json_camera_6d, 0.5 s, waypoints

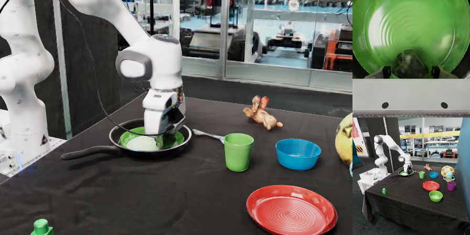R -26 53 1187, 0 93 37, 39 -35 85, 71. Camera 528, 0 -93 -37
{"arm": {"position": [-0.026, 0.053, 1.187], "rotation": [-0.921, -0.146, 0.361, 0.389, -0.345, 0.854], "gripper": 0.071}}

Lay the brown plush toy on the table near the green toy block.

{"arm": {"position": [0.033, -0.023, 1.187], "rotation": [-0.838, -0.203, 0.506, 0.545, -0.311, 0.779], "gripper": 0.076}}
